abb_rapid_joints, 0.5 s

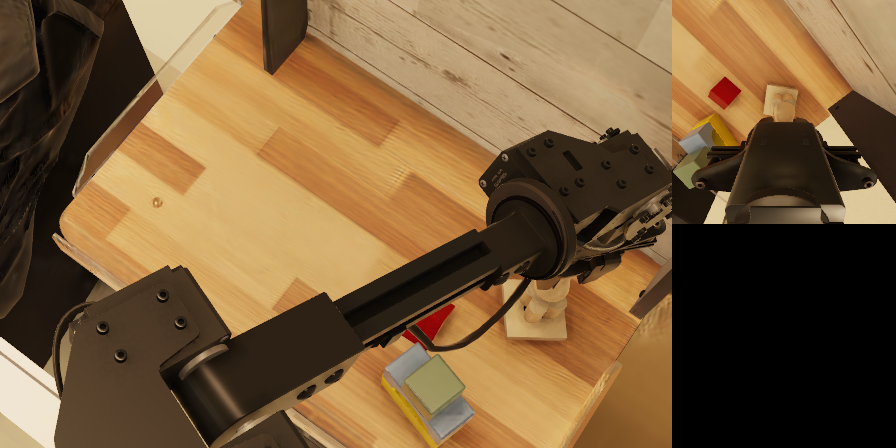R joints -19 15 10 2 65 -67, 325 -108 103, 1 0 -100, 73 -69 1, 19. Camera 74 -109 767, 27 19 -94, 59 -81 0
MoveAbsJ [-19.2,15.0,9.9,1.8,64.7,-66.9], vmax, fine, tool0;
g_MoveTo 19.1;

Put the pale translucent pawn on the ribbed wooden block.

MoveAbsJ [-19.1,16.9,9.5,1.2,64.2,-66.7], vmax, fine, tool0;
g_MoveTo 0.0;
